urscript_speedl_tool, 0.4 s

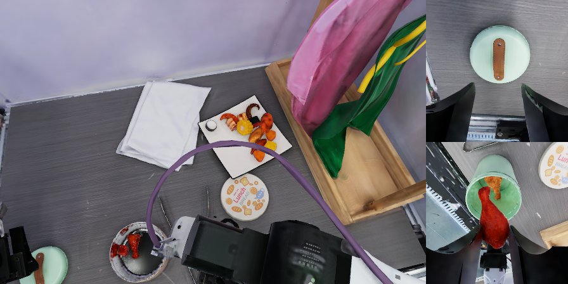R 58 525 11, -22 97 7, 28 0 96, 34. L -428 667 10, -7 96 28, 96 -1 27, 57. Camera 769, 0 90 43, 100 0 0

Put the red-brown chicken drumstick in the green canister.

speedl(in_tool([-0.001, 0.000, 0.000, 0.01, -0.01, -0.01]), a=5) # right
rq_move(255) # right
speedl(in_tool([0.000, 0.000, 0.000, 0.00, 0.00, 0.00]), a=5) # left
rq_move(87) # left
